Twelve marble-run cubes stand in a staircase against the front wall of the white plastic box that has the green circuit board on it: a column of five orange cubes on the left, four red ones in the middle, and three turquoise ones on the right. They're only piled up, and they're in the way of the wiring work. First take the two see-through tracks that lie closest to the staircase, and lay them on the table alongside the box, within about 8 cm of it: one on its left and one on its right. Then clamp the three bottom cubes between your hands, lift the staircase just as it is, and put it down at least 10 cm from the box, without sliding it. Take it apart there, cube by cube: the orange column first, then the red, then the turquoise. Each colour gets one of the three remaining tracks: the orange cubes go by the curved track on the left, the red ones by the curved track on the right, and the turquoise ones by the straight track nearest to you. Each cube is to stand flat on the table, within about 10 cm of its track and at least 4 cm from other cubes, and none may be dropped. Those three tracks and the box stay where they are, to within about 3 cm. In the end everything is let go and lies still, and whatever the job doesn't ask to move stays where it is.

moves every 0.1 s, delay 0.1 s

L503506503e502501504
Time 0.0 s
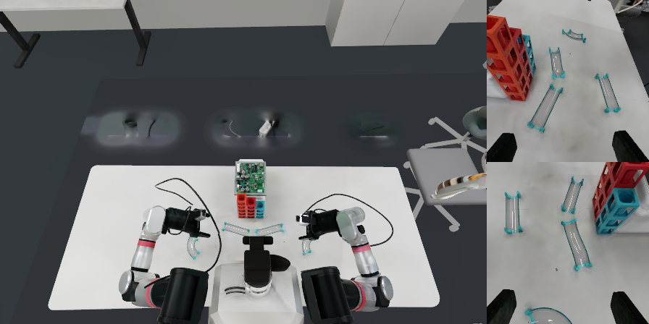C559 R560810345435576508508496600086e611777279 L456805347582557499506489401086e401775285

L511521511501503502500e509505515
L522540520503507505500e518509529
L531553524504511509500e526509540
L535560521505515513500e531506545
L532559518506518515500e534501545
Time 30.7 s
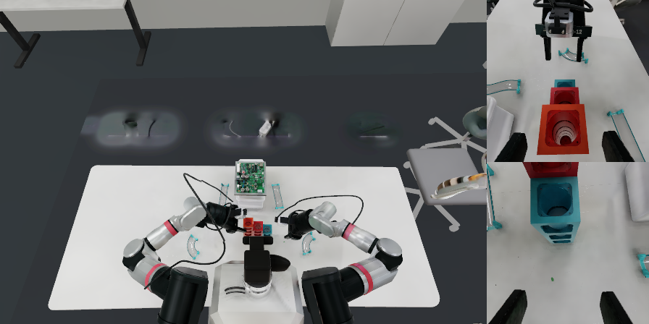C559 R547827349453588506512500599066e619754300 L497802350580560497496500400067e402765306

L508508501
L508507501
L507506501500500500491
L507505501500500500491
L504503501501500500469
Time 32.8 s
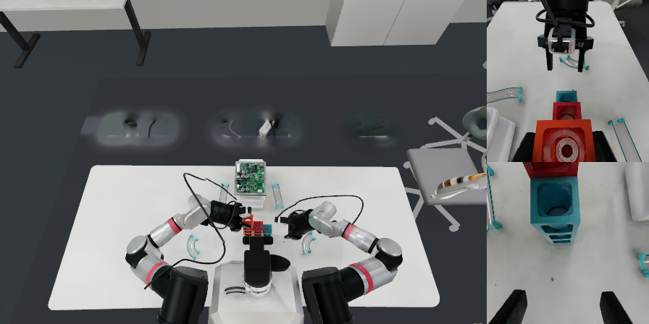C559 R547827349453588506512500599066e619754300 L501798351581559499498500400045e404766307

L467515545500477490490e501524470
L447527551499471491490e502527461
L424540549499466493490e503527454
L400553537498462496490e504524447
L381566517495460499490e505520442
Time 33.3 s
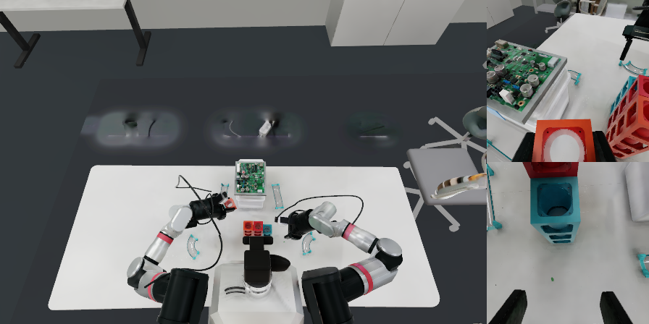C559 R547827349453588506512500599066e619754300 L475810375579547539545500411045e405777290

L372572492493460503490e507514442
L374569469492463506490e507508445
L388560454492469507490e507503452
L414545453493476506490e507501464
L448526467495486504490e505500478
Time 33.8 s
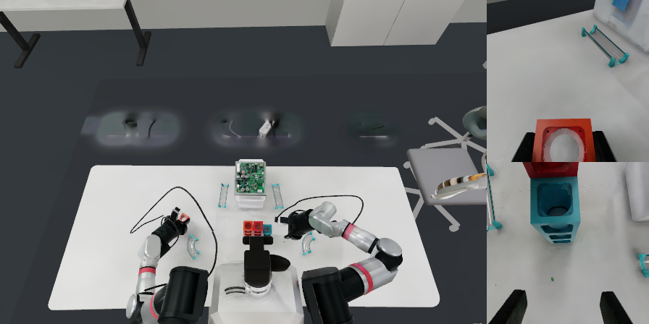C559 R547827349453588506512500599066e619754300 L415842367538557573589499455045e408783265

L480510486498495502490e502500492
L496502497
hold
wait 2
L499505500
L499509500
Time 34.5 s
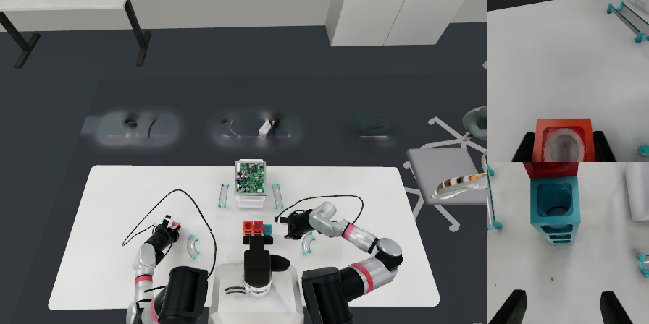C559 R547827349453588506512500599066e619754300 L406847361530560574592500462045e409783260

L500509500
L501508501
L500507501
L500506501
L500503501500500500523
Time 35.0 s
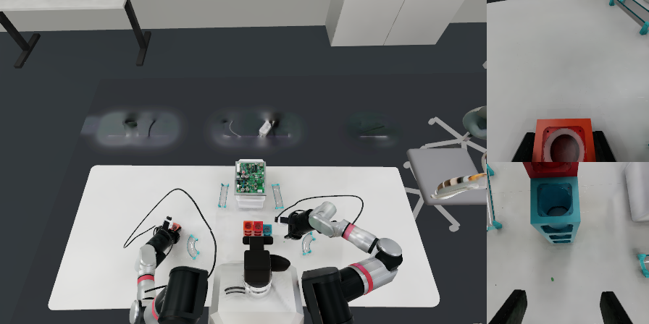C559 R547827349453588506512500599066e619754300 L406851361530560574593500462045e411784262

L501501501500500500523
L501501500500500500516
L500500500
L500495499
L499490499
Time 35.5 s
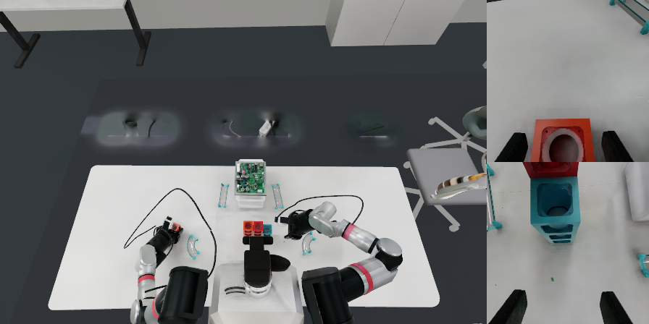C559 R547827349453588506512500599066e619754300 L406851361530560574593500462066e411785262

L498488498
L498489497
L498488497
L498488498
L498488498
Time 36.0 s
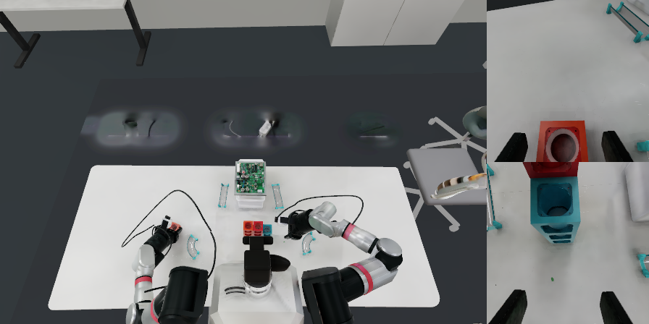C559 R547827349453588506512500599066e619754300 L406845360530560574593499462066e409782259

L498488498
L498492499
L499497500
hold
hold
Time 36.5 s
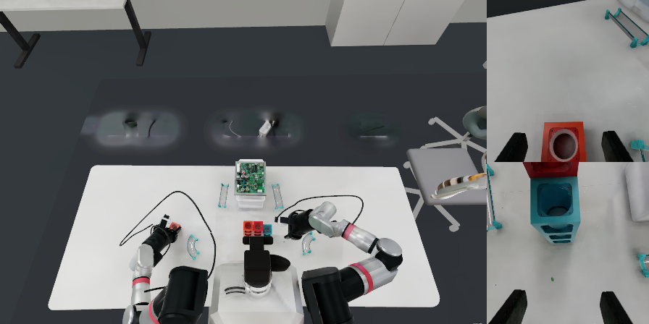C559 R547827349453588506512500599066e619754300 L406842359530560574593500462066e407781258

L516496506500505499500e499501505
L559486520501517495500e499504519
L610469530504533491500e500507538
L643453523506546491500e502507552
L649445501506553493500e504504560
L634445477506554498500e506499561
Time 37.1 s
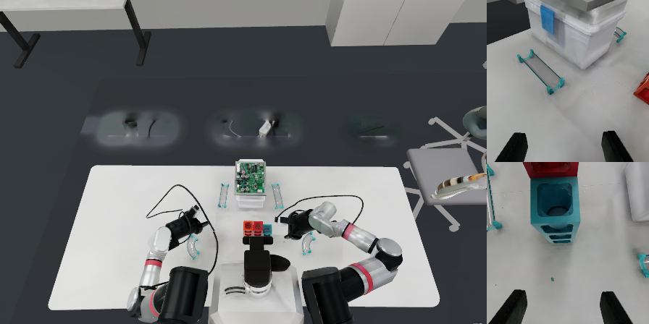C559 R547827349453588506512500599066e619754300 L453828366570552548560493420066e408783272

L603453462506549502500e507494555
L568466460505539504500e506492544
L536481473503524504500e504494527
L513492489501509502500e502497511
L502498498
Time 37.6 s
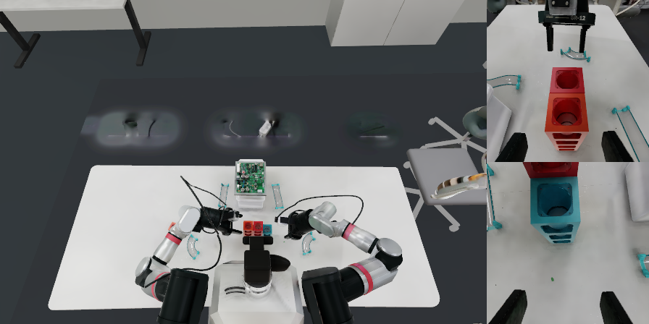C559 R547827349453588506512500599066e619754300 L492811350585553497497499400066e411781294

hold
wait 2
L503504500
L507506499
L510507500
L510507501
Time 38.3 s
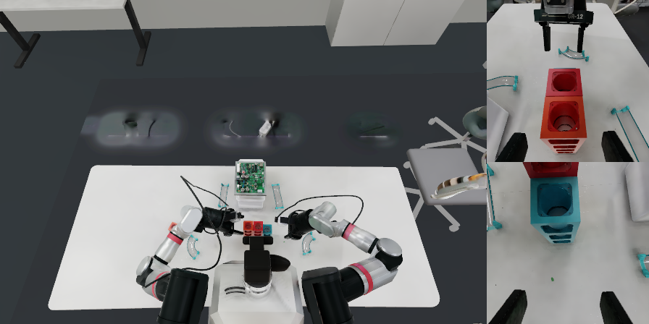C559 R547827349453588506512500599066e619754300 L494812350584553497496499400066e412781295

L510507501
L510507500e502500504
L510506500e502500504
L508506500
L508505501501500500492
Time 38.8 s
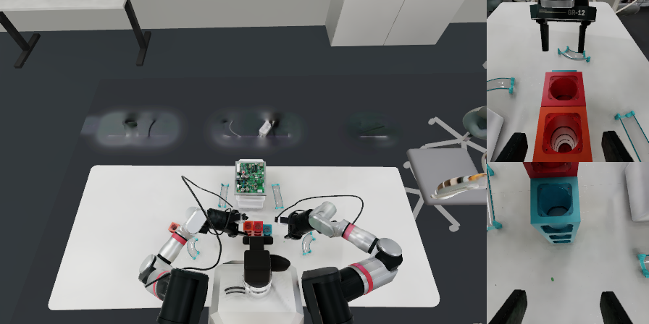C559 R547827349453588506512500599066e619754300 L499816349585553497496499400066e414782296

L508504501501500500492
L504502501500500499469
L501501501500500499473
L499500501500500500485
L499499500500500500488
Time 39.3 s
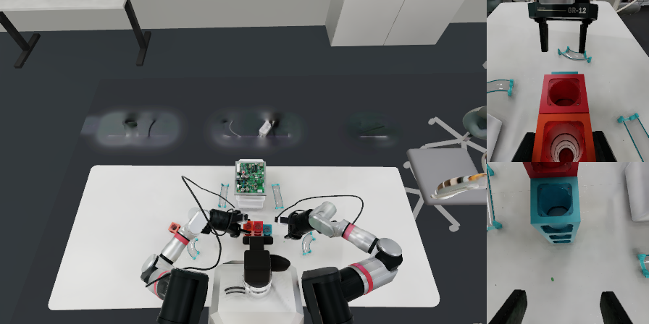C559 R547827349453588506512500599066e619754300 L501817350585553497496500400045e415783296

L494496501500500500488
L490493501500500500488
L489491501
L489491500
L489492500
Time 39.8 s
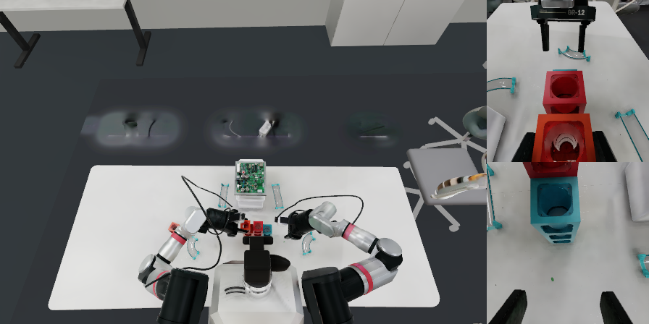C559 R547827349453588506512500599066e619754300 L497815350584553497496500400045e413782296

L489492500
L493495500
L498498501
hold
hold
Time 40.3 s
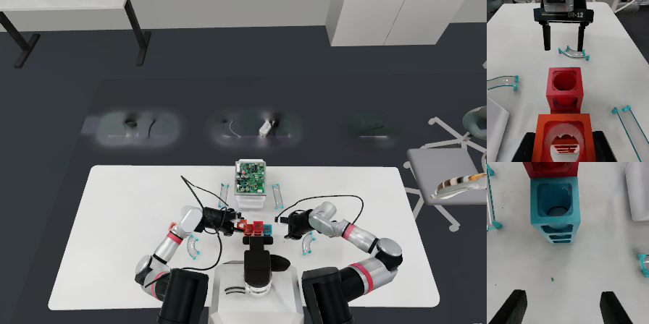C559 R547827349453588506512500599066e619754300 L494813350584554497496500400045e411781294

L497501501499499499490e500501497
L487505503499495497490e499505487
L472513504498490495490e499509473
L455521502497485494490e499511461
L440529498497481494490e499510451
L426535489497478495490e500506444
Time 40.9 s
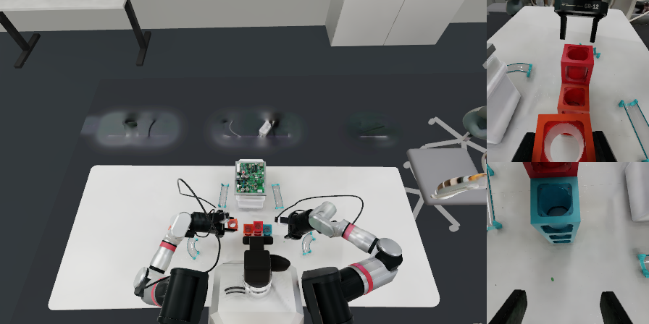C559 R547827349453588506512500599066e619754300 L480818352588547510512499401045e410783283

L414538477497475497490e501502439
L407538464497473500490e504497437
L406534452497474502490e506492439
L412528445497476505490e507488445
L424520445498479506490e507486454
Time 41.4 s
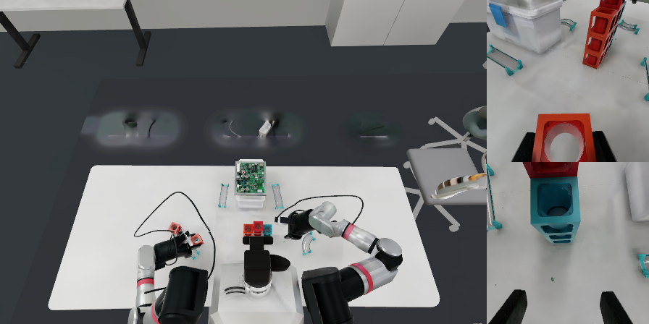C559 R547827349453588506512500599066e619754300 L435836336576547545552497415045e411783254

L442512452498484506490e507487465
L465506469498490504490e505492479
L487502487499496501490e502497492
L498501497
hold
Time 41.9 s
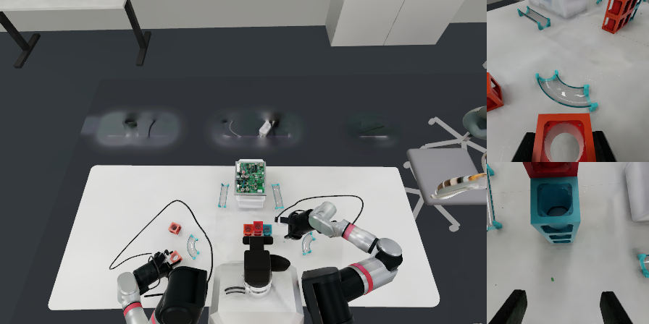C559 R547827349453588506512500599066e619754300 L414840320562553557568500427045e413778241

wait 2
L500505500
L500510500
L501513500
L501513500
L501513501e494499505
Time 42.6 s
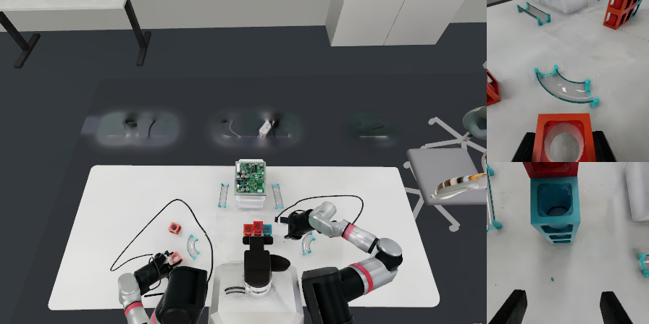C559 R547827349453588506512500599066e619754300 L414844320562553558568500427045e414779243

L501513501e493498506
L499512499
L500510501
L500508502
L500507501
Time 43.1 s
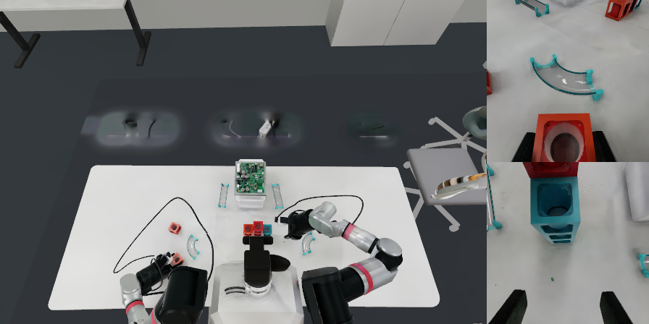C559 R547827349453588506512500599066e619754300 L414850320562553558568500427045e412780246

L501504500500500500523
L501501500500500500523
L501501500500500500516e494496499
L500500500e494495499
L498496498
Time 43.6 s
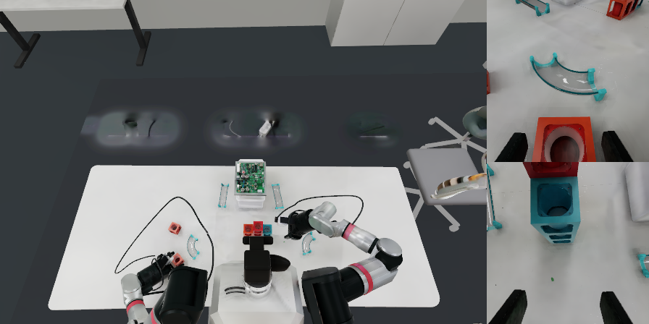C559 R547827349453588506512500599066e619754300 L414851320562553558568500427066e412780246

L499491499
L499488499
L497488498
L497487499
L498487499
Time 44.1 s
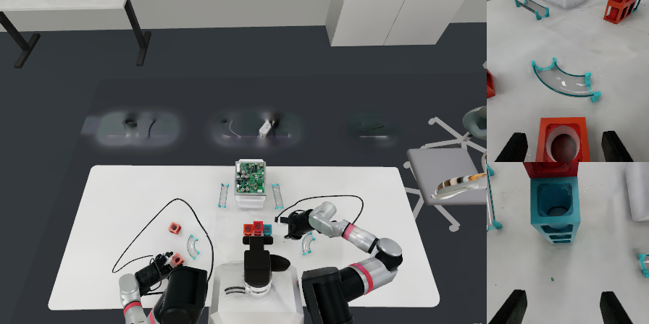C559 R547827349453588506512500599066e619754300 L414847319562553557568499427066e411778243

L498487500
L498488499
L499492500e493491496
L500497500e493493498
hold
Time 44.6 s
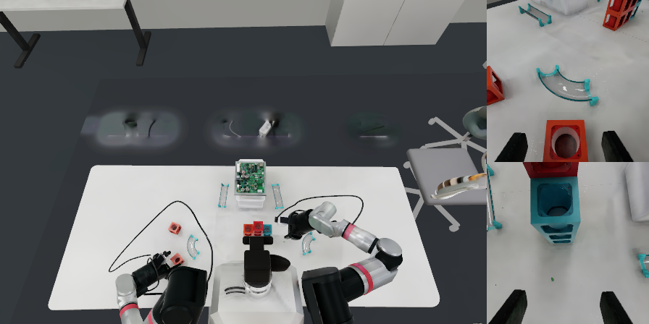C559 R547827349453588506512500599066e619754300 L413841319562553558568500427066e409775241

hold
hold
hold
hold
hold
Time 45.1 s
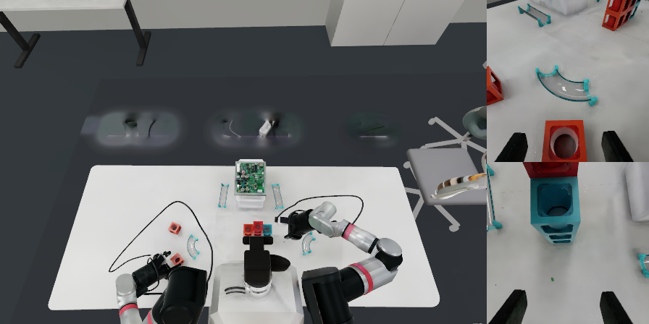C559 R547827349453588506512500599066e619754300 L413841319562553558568499427066e408774241

hold
L506500504500502499500e500502503
L522501514499506497500e499507511
L544500526498512495500e499512522
L564496535497517494500e500517532
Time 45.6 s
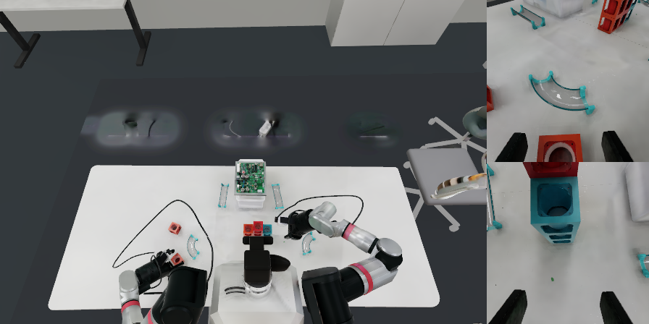C559 R547827349453588506512500599066e619754300 L419842322567552553564496423066e408776244

L577491539497521495500e501519541
L584486539497524497500e502518549
L585481536498525501500e503515555
L582477531499525505500e505511558
L576474526501524508500e508507559
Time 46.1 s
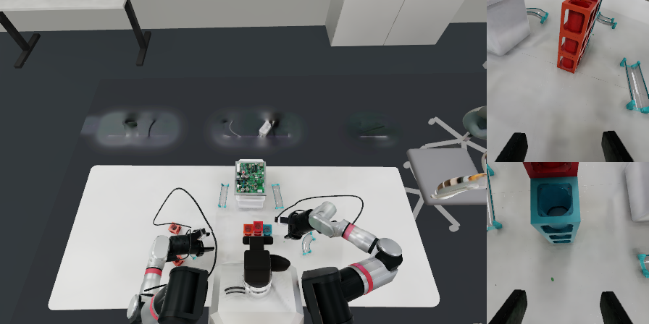C559 R547827349453588506512500599066e619754300 L459836339583553519530487405066e409783266

L567474522504521511500e509502557
L556474518505517513500e510497553
L545477514506514512500e510494546
L535480512507511510500e509493538
L524485508506507509500e507493528
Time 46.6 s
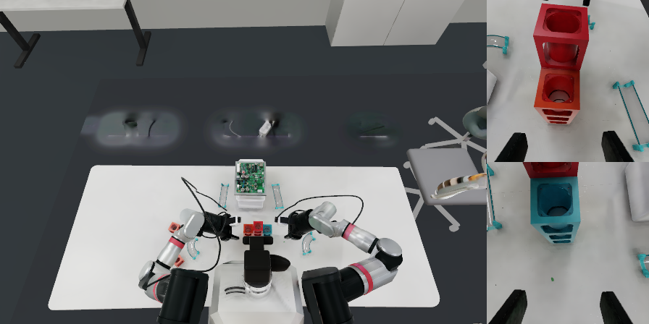C559 R547827349453588506512500599066e619754300 L489825348573568497501495400066e414784292

L513490505504504505500e504495516
L505496502502502502500e501498507
hold
hold
hold
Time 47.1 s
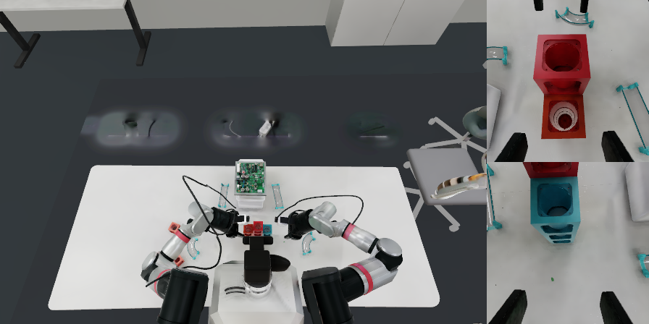C559 R547827349453588506512500599066e619754300 L494822350568573497496500400066e416782299

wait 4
L503504500
L505508500
L507509500
L508509500e498496505
L508510500e497495506
L506510500
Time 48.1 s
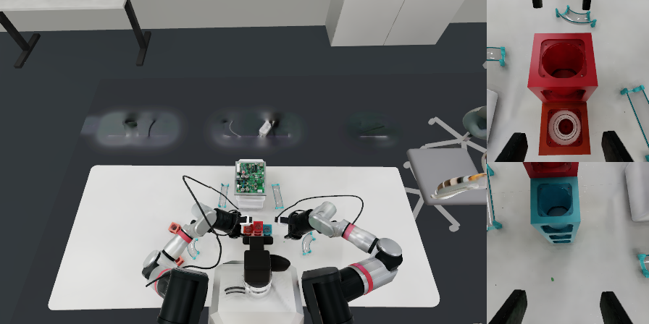C559 R547827349453588506512500599066e619754300 L497825350568573497496500400066e417782300

L506509500
L507508500
L507507500500500500492
L507506500500500500492
L503504500500500499469
